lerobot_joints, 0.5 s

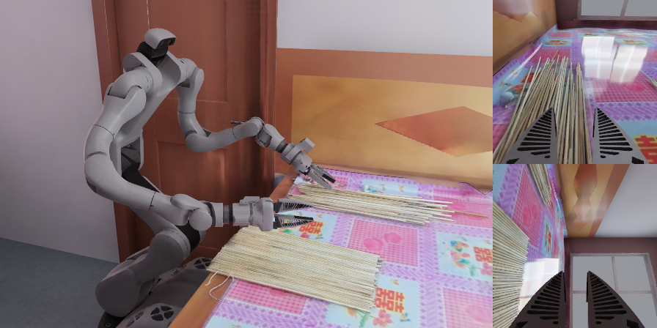R joints -58 -53 -19 -98 -44 4 -18, 643 -234 209, 92 39 0, 0 0 100, 39. L joints 58 4 -5 -123 -3 58 -4, 622 274 108, 84 0 -54, 0 -100 0, 70. Base. Camera 910 -1525 847, -32 88 -34, 94 35 0
{"right_j1.pos": -58.3, "right_j2.pos": -53.1, "right_j3.pos": -18.6, "right_j4.pos": -98.1, "right_j5.pos": -43.6, "right_j6.pos": 4.1, "right_j7.pos": -17.8, "right_grip.pos": 33, "left_j1.pos": 57.8, "left_j2.pos": 4.2, "left_j3.pos": -5.4, "left_j4.pos": -123.1, "left_j5.pos": -3.0, "left_j6.pos": 58.2, "left_j7.pos": -4.3, "left_grip.pos": 58, "forward.pos": 0.0, "left.pos": 0.0, "turn_left.pos": 0.0}

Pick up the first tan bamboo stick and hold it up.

{"right_j1.pos": -58.3, "right_j2.pos": -53.1, "right_j3.pos": -18.6, "right_j4.pos": -98.1, "right_j5.pos": -43.6, "right_j6.pos": 4.1, "right_j7.pos": -17.8, "right_grip.pos": 34, "left_j1.pos": 57.8, "left_j2.pos": 4.2, "left_j3.pos": -5.4, "left_j4.pos": -123.1, "left_j5.pos": -3.0, "left_j6.pos": 58.2, "left_j7.pos": -4.3, "left_grip.pos": 58, "forward.pos": 22.7, "left.pos": -5.0, "turn_left.pos": 0.1}
